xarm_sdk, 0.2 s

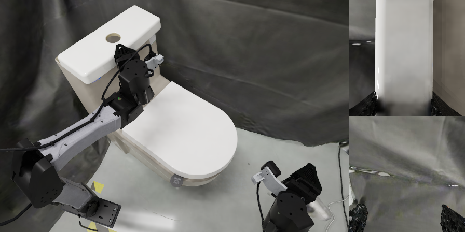R 252 -304 578, 90 -40 -15, 14 -5 99, 70. L 431 304 680, 71 70 1, 0 2 -100, 39. Camera -6 0 1156, 48 13 -86, 30 -95 2
right.set_servo_cartesian([252.0, -304.2, 577.7, 98.8, 0.7, 66.2])
right.set_gripper_position(636)
left.set_servo_cartesian([431.3, 304.5, 680.1, -89.2, 0.7, -45.5])
left.set_gripper_position(349)

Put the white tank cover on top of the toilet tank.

right.set_servo_cartesian([252.0, -304.3, 577.7, 98.8, 0.7, 66.1])
right.set_gripper_position(634)
left.set_servo_cartesian([434.9, 300.4, 664.9, -89.1, 0.6, -47.0])
left.set_gripper_position(0)
